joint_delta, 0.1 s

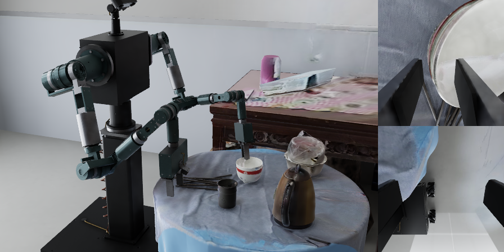R joints -70 73 101 -112 17 133 -5, 435 -421 209, 2 1 -100, 0 -100 -1, 80. L joints -113 -101 121 -83 -8 92 -64, 556 159 103, 19 -23 -96, 46 -84 29, 28. Camera 943 -1677 929, -32 88 -34, 94 34 0

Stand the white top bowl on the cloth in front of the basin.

L494516514503481494489496
